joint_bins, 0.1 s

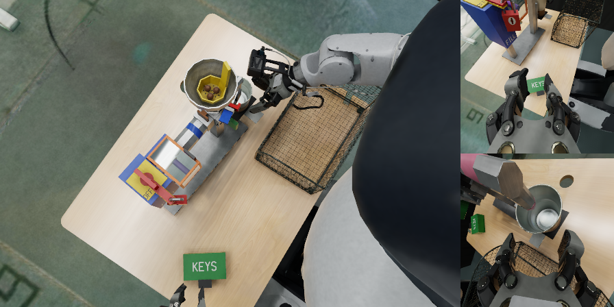R joints -99 -44 74 -99 -35 -10 25, 356 -229 146, 55 51 -66, 37 -86 -35, 89. L joints 57 -4 0 -105 60 -13 36, 219 254 242, 35 -81 -47, -92 -39 0, 29. Camera 220 101 1107, 11 -17 -98, -84 -54 0

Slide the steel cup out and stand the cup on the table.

130 132 126 132 120 117 120 216 128 128 128 128 128 128 128 63
